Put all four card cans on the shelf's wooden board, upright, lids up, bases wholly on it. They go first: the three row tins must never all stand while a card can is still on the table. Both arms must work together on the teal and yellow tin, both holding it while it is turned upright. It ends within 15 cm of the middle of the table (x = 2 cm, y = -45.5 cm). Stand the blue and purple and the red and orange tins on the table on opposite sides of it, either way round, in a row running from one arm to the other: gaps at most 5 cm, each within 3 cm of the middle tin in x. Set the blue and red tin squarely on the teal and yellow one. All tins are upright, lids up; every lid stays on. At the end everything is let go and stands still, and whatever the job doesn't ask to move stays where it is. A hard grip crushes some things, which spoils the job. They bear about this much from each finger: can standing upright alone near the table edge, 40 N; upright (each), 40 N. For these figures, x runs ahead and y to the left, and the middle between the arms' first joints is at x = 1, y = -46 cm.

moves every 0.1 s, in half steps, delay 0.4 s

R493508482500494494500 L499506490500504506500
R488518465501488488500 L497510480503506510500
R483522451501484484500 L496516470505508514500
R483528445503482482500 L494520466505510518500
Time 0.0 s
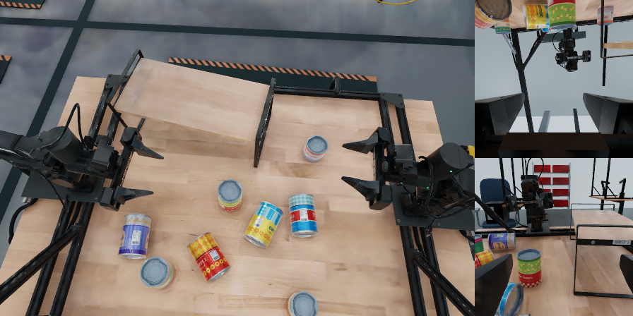C564 R561652324402500519519501598080 L458654316598502481519490598080

R485528441503482482500 L494520462505512520500
R487528441501482482500 L494520462505512520500
R488528439501482482500 L492522460505512520500
R488528439503484482500 L490522461505510520500
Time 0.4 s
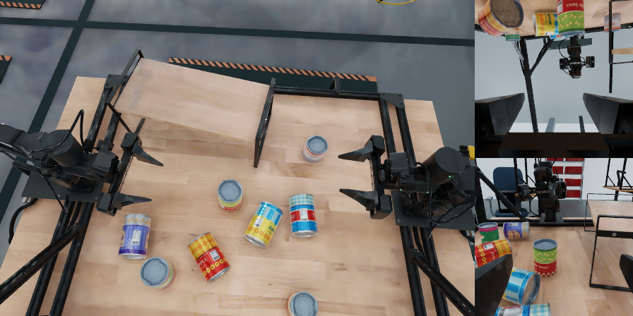C564 R558656314401509508508500600080 L457657310596512476526489596080

R490526438503484484500 L490520461505510518500
R493526440503484484500 L490520463505510518500
R494526438501484484500 L490520463505510518500
R496528436501484482500 L488520461505510518500
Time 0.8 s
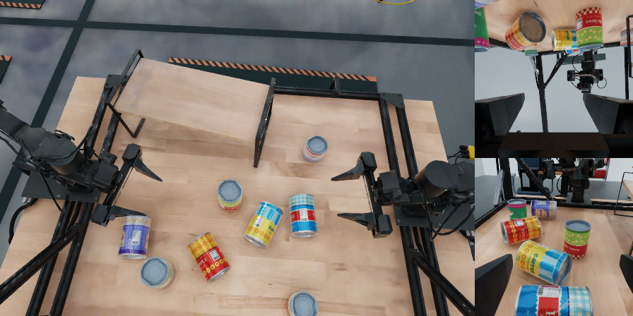C564 R556662302403522496495498600080 L455661302591526468535490593080

R496526438503486484500 L488520461505510518500
R496526438503486484500 L488520461505510518500
R496526438501486486500 L488520463505508518500
R496526438501486486500 L488520463505508516500
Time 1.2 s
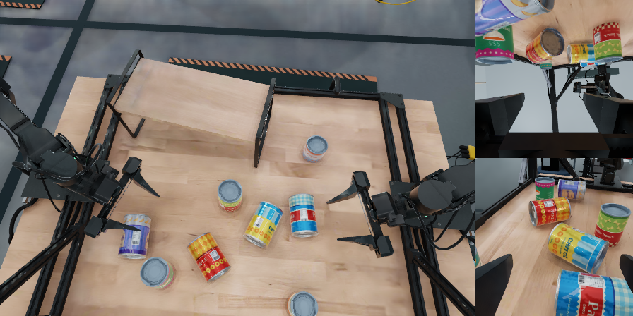C564 R555668289407534485483497599080 L453665295585538463543492590080

R496528438503486486500 L488520463507508516500
R496528438503486484500 L488522463507510516500
R495530440503486486500 L488520461505510516500
R493530442503488486500 L488522463505508518500
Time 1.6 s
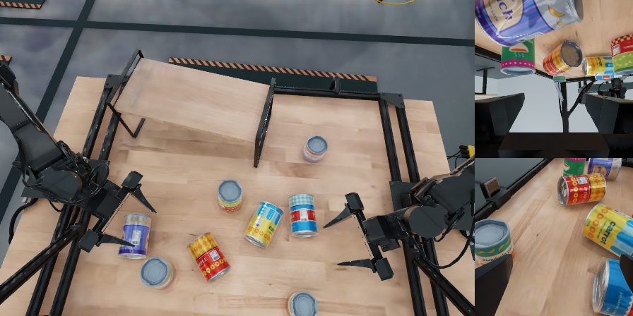C564 R554675277414546477473498596080 L450669287576550459550495587080

R496518464502492492500 L495512476503504510500
R494516470500494492500 L499512482502504508500
R492520468502494492500 L499514480505504510500
R490520467502494492500 L499514480505504510500
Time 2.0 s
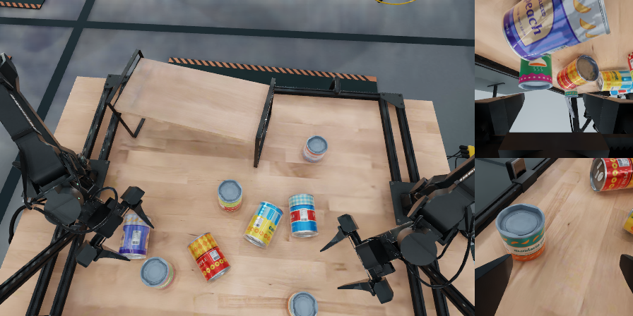C564 R553681264422555470464499593080 L447674279566562458556497583080

R493514478502496494500 L497512486502504506500
R493512484500496496500 L502508492502502504500
R493512486 L504508492
R493512488502498498500 L504508492500502502500
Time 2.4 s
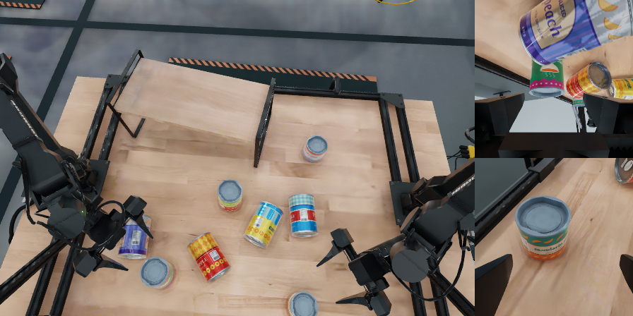C564 R552685258426560468460500592080 L447677276561567458558498581080

R493508488502498498500 L502506494
R494508492 L500506496502502502500
R494508494500498498500 L500506496
R496506494 L502504496502500502500
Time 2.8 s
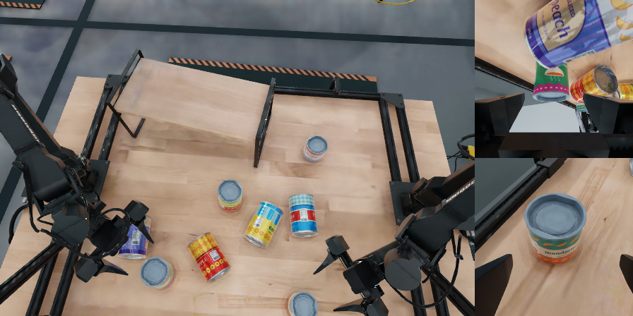C564 R550687255428561467459501591080 L448678274560568458559499581080

R496506492500498498500 L502504496
R496506492 L502504496
R496502496
hold
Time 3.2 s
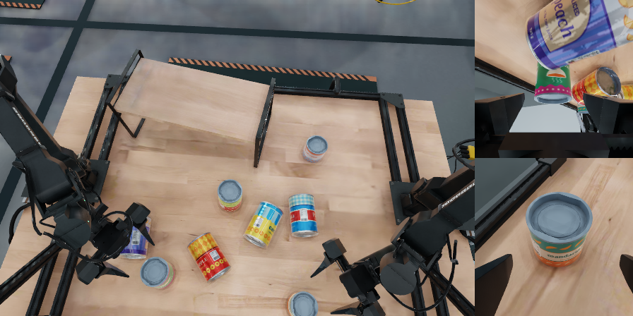C564 R549688254429562466458501591080 L448679273559569458559499581080

hold
hold
hold
R488506495 L510510493
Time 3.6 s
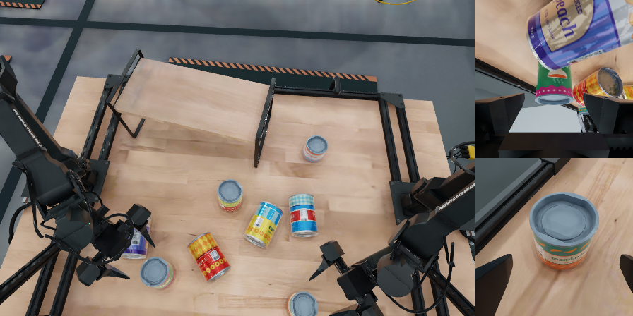C564 R549689253430562466457502590080 L448680273559569458559499581080

R475512489 L521516487
R463520482 L531526480498500500500
R459526478498500502500 L535532474
R463526482 L531532476
R469522484 L525528481
R477516489500500500488 L517520487500500498490
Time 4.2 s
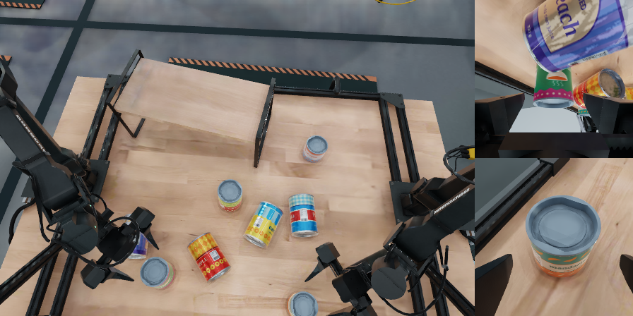C564 R545691252430562466457501590080 L451683271559569458559499581080

R486512493500500500488 L514512491498500498490
R494508496500500500482 L506506494500502500483
R498504500500500500488 L502502498500500500488
R500498498500500500493 L500498498500502500493
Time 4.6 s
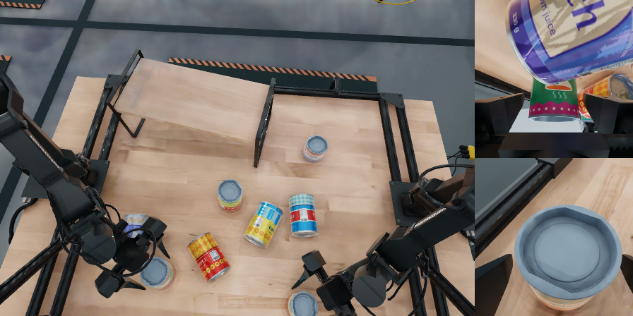C564 R538696248429562466458501591072 L457689267559569457559500581074

hold
hold
hold
R498474506500500500490 L504470502500498500490
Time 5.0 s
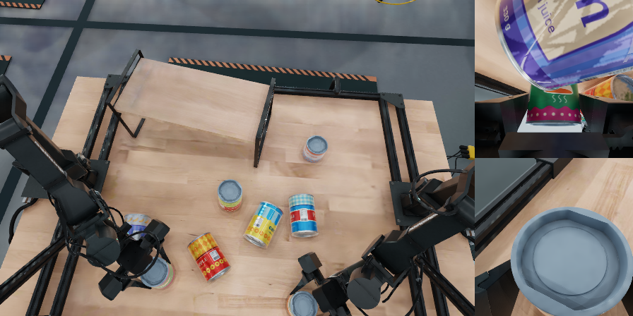C564 R537697248429562466458502591061 L457689266558569457559500581063

R494446508 L506442508500496498490
R483436523500504500490 L517430525498490498490
R474442538500506500490 L523438545498486498490
R472454542500506500490 L519450551500484500490
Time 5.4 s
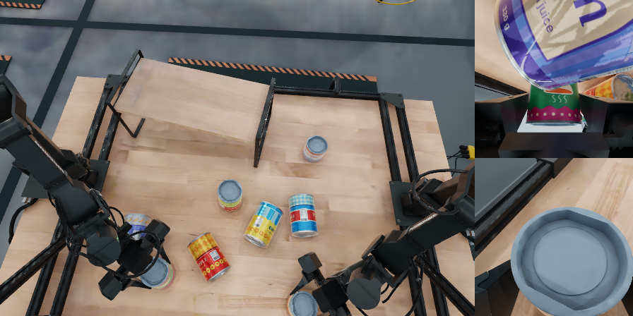C564 R537695248429562466458502591061 L457688266558569457560500580063

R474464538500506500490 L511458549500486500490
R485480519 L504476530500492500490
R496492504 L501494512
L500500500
